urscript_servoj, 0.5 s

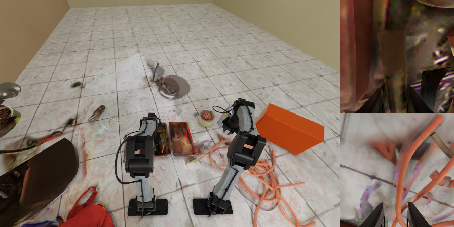R joints -21 119 111 -82 0 28, 375 -308 126, 0 1 -100, -76 -65 -1, 23. L joints -1 107 74 -57 0 -13, 333 164 36, -2 1 -100, 22 -98 -1, 25. Camera -66 76 841, 64 -3 -77, -1 -100 3
servoj([-0.3648, 2.0800, 1.9379, -1.4253, -0.0037, 0.4957]) # right
rq_move(194) # right
servoj([-0.0119, 1.8730, 1.2880, -0.9982, -0.0069, -0.2354]) # left
rq_move(190) # left

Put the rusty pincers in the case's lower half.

rq_move(195) # right
servoj([-0.0104, 1.8712, 1.2971, -1.0050, -0.0009, -0.2318]) # left
rq_move(150) # left
